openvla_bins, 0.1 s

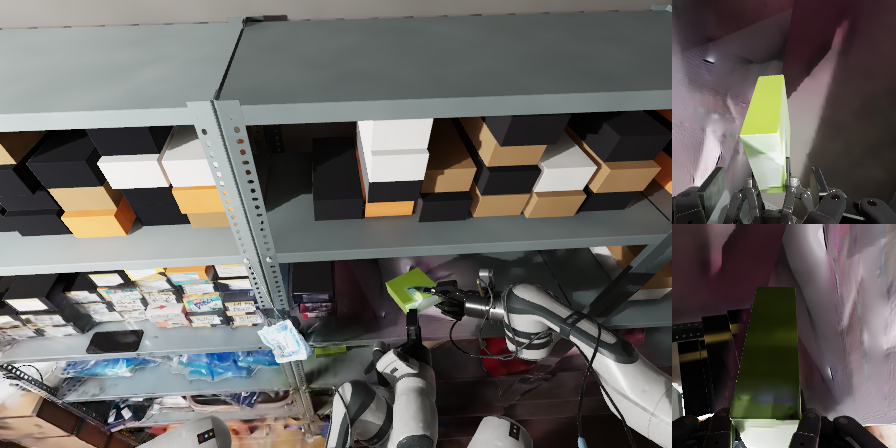R 278 217 1046, -80 -3 60, 31 84 45, 43. L 215 266 953, 19 -43 88, -20 -90 -40, 73. Camera 1430, -1 -69 -72

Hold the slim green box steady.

130 128 129 128 125 130 9 130 129 131 133 129 128 208
